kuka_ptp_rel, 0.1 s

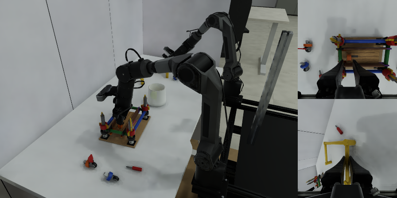R joints -25 112 -56 78 40 -48, 417 -366 31, 62 39 -68, -42 -56 -71, 11. L joints -12 96 -70 5 57 -20, 353 247 93, 18 2 -98, 11 -99 0, 26. Camera -31 842 643, 34 -77 -55, -91 -41 0

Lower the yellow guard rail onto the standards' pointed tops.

R: PTP_REL {A1 -0.33, A2 -1.70, A3 -0.38, A4 -2.86, A5 0.73, A6 3.27}
R: GRIP(0.0)
L: GRIP(27.6)
